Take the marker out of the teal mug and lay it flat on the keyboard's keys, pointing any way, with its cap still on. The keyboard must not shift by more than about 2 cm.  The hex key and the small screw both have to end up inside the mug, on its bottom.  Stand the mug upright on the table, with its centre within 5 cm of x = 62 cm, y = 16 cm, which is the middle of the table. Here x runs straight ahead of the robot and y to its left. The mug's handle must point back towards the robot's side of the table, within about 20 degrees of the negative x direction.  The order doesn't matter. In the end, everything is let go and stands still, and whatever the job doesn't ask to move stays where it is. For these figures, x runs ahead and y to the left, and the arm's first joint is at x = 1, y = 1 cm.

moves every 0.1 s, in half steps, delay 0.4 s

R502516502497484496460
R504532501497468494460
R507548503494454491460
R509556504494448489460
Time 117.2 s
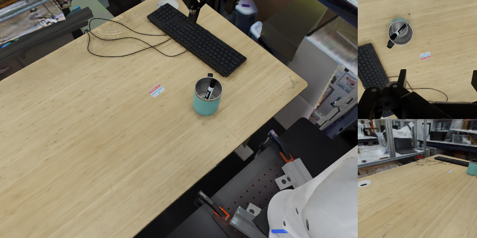C563 R515607363482598497414483452088e584521261

R511556506494444487466
R510552508494444487476
R510548510495442487485
R508546513497442486495
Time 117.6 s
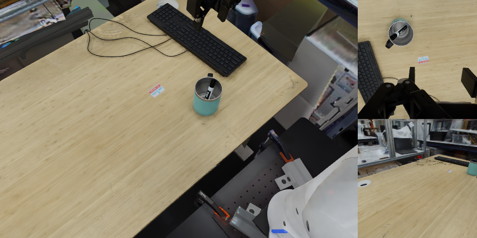C563 R515611363485599493421484441061e583521264

R508546513497442486500
R509546515499442486500
R507546517499442486500
R508546519501442486500
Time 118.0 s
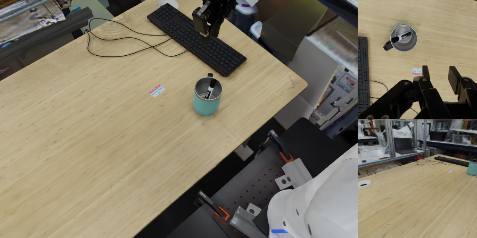C563 R517621362493599487439486422032e579520270

R506548521504442487500
R504548522504442489500
R506550519504442489500
R507552517506442489500
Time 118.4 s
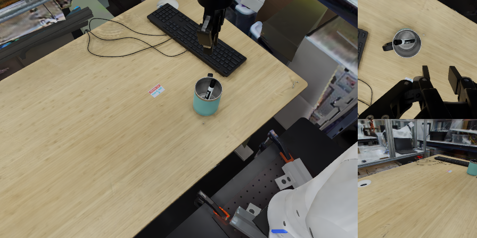C563 R518628362504599485463488408032e575519275

R507554515506442489500
R506554511506442491500
R506554509508442490500
R506554509508440490500
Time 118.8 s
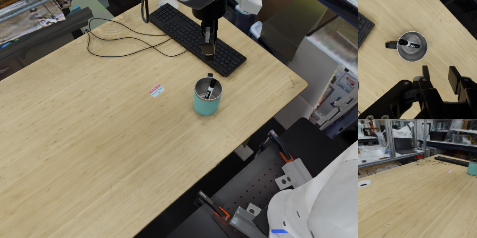C563 R519636364513598489489490401032e571520279

R505552507509440492500
R503552507509440492500
R503552507509442494500
R503552507511442494500
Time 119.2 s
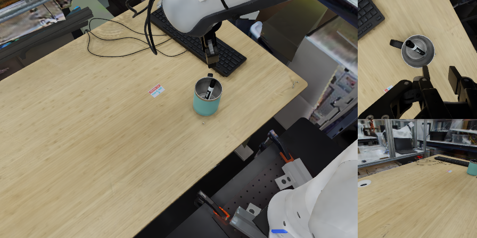C563 R521644365521598497517493402032e567520282

R503556506511442494500
R503560506511440494500
R503566504509444496500
R503566506507452497500
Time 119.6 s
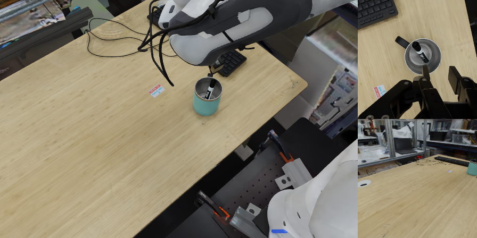C563 R522653366525597507544496410032e565521284

R505560507506460499500
R506550509504472499500
R506542509502480502500
R504532509502488502500
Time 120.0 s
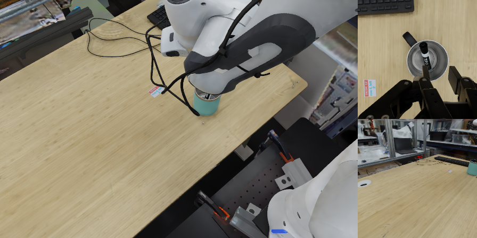C563 R522662366525595520567498426032e563521286

R502526510502492502500
R500522510502494502500
R500520510
R500520510505496503500
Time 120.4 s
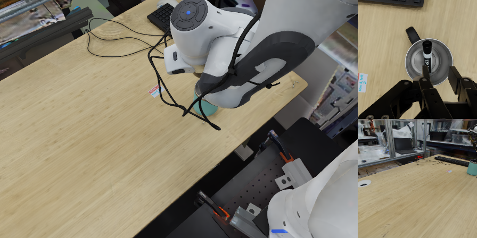C563 R523670366523594525578498437032e559523290

R500520512505498503500
R500514510
R500508510
R498502511
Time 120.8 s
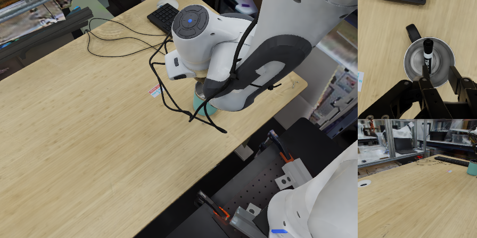C563 R523673366522594526580498440032e557524293

R498500513
R498498513
R498498513
R498500513
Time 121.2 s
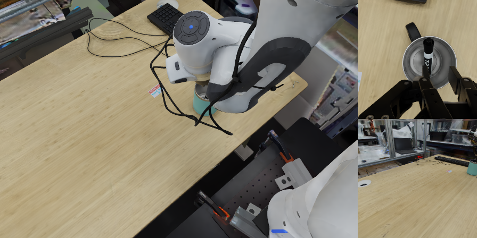C563 R523675366522594526581498441032e556524294

R499500508
R499500506
hold
hold
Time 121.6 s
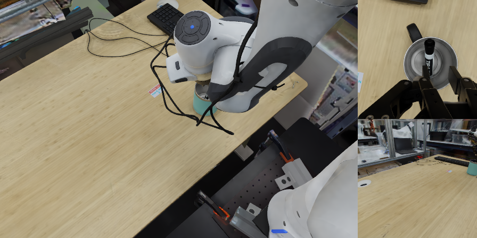C563 R523675367521594527581499441032e556524294

hold
hold
hold
R501508504500496500500
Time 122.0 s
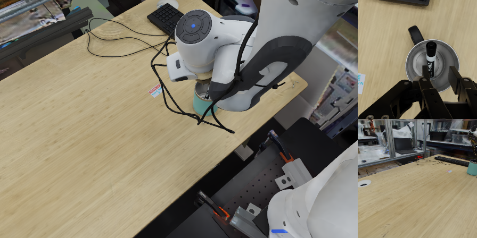C563 R523675368521594527580500440032e556524295

R504516509500492500500
R507524515500488500500
R512532518500488500500
R512540520498492500500
R510544521
R508542519500496498500
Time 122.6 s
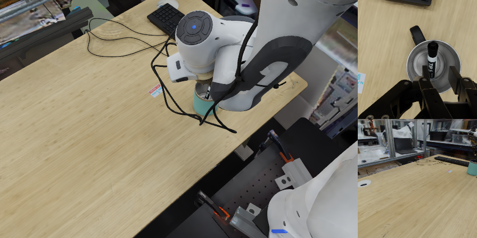C563 R523676368520594528582500443032e555525296

R503538516
R501532514
R500526512
R500522510
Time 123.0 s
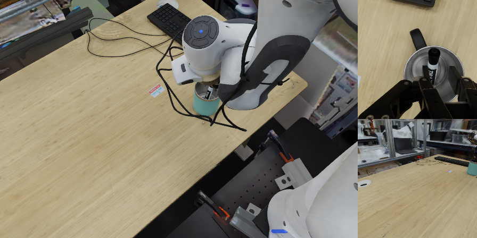C563 R525681371518594529584500446032e552527301

R500520510
R499518508
R498516509
R497510507
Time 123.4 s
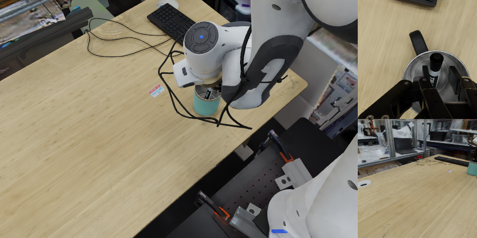C563 R526686372519594529585499447032e549530305

R497506505
R494502503
R494498503
R494498501
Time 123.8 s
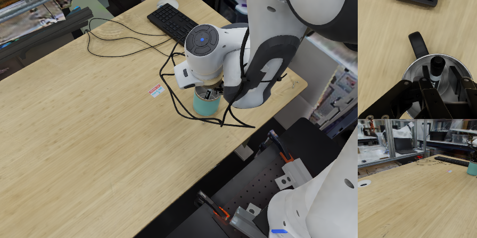C563 R527689373519594529585499447032e547532307

R494498501
R496498501
hold
hold
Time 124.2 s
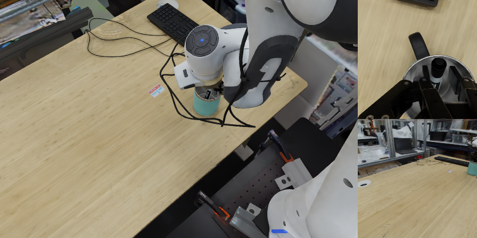C563 R527690374519594529585499447032e546533308

R500498500500500500468
R500500500500500500468
R500500500500502500471
R500500500500500500481
